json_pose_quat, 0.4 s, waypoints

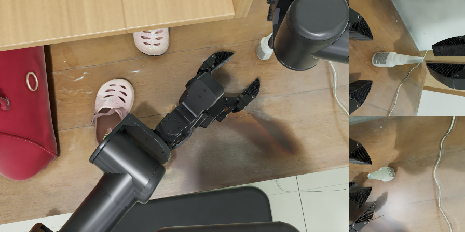R 444 -206 160, -1 0 -100, -99 17 1, 39. L 399 -147 58, 52 -74 -43, -82 -57 0, 69. Camera 160 30 1069, 16 -2 -99, -15 -99 0
{"right": {"position": [0.444, -0.206, 0.160], "rotation": [0.004, 0.645, -0.764, -0.003], "gripper": 0.039}, "left": {"position": [0.399, -0.147, 0.058], "rotation": [0.249, 0.749, -0.390, 0.474], "gripper": 0.069}}

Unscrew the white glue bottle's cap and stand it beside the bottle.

{"right": {"rotation": [0.004, 0.646, -0.764, -0.002], "gripper": 0.040}, "left": {"position": [0.423, -0.177, 0.042], "rotation": [0.248, 0.749, -0.390, 0.474]}}
